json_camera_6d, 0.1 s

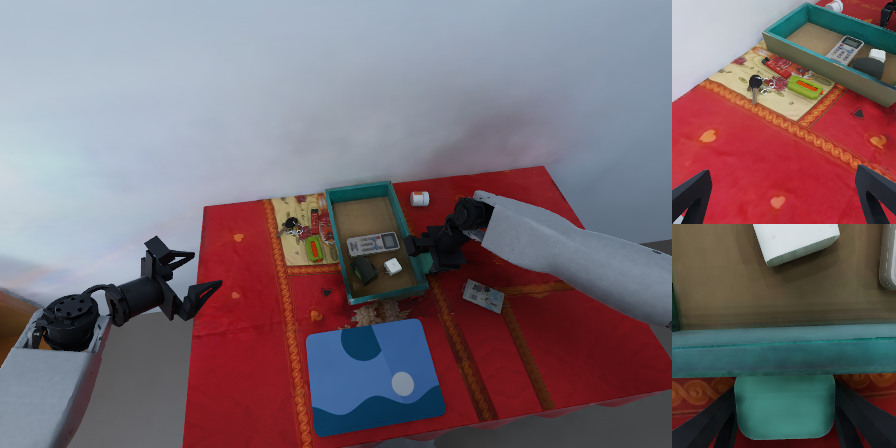R 236 96 841, -24 56 79, -18 -83 53, 56. L -259 90 644, 60 -26 76, 73 57 -38, 89. Base. Head -8 56. Camera 775, -1 -54 -84
{"right": {"position": [0.236, 0.096, 0.841], "rotation": [-0.955, 0.016, -0.296, -0.180, -0.826, 0.535], "gripper": 0.056}, "left": {"position": [-0.259, 0.090, 0.644], "rotation": [0.329, -0.783, -0.528, 0.730, 0.566, -0.384], "gripper": 0.089}, "base": [0.000, 0.000, 0.000], "head": [-0.143, 0.977]}

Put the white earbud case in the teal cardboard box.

{"right": {"position": [0.241, 0.097, 0.833], "rotation": [-0.956, 0.022, -0.292, -0.184, -0.819, 0.543], "gripper": 0.042}, "left": {"position": [-0.259, 0.090, 0.644], "rotation": [0.329, -0.783, -0.528, 0.730, 0.566, -0.384], "gripper": 0.089}, "base": [0.000, 0.000, 0.000], "head": [-0.143, 0.977]}
